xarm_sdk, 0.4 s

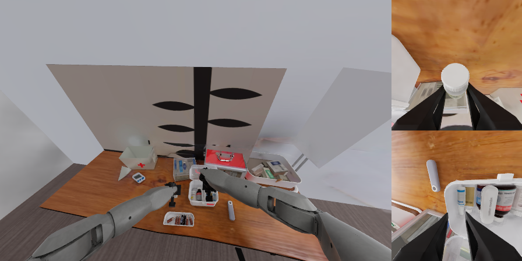R 552 -67 136, -5 -34 -94, 12 93 -34, 35. L 584 220 83, 40 0 -91, 1 100 0, 40. Base. Camera 151 59 975, 81 0 -58, 1 -100 0
right.set_servo_cartesian([552.1, -66.8, 136.4, -160.0, -0.2, 172.7])
right.set_gripper_position(328)
left.set_servo_cartesian([583.6, 219.6, 82.7, 179.7, 23.8, 179.6])
left.set_gripper_position(374)
base.move(0.0, 0.0, 0.0)

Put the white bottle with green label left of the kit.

right.set_servo_cartesian([561.3, -42.9, 141.3, -159.2, -0.1, 172.8])
right.set_gripper_position(321)
left.set_servo_cartesian([580.3, 223.1, 54.7, 180.2, 23.7, 179.5])
left.set_gripper_position(0)
base.move(0.0, 0.0, 0.1)
